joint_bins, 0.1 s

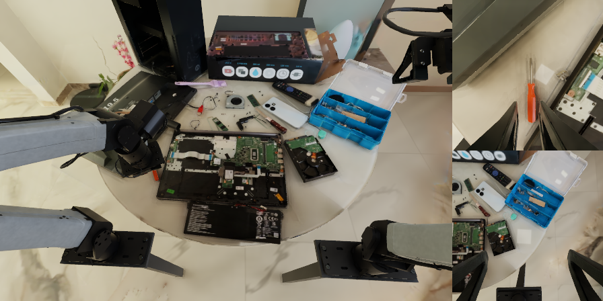R joints -13 76 98 -83 -6 -11, 273 -356 307, 48 0 -88, -1 -100 0, 98. L joints -25 75 37 -44 -12 -51, 213 249 36, 23 13 -97, 46 -89 -1, 27. Camera -77 -2 556, 57 5 -82, 5 -100 -3

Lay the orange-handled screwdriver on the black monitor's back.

128 128 128 128 128 128 255 128 129 127 131 128 128 70
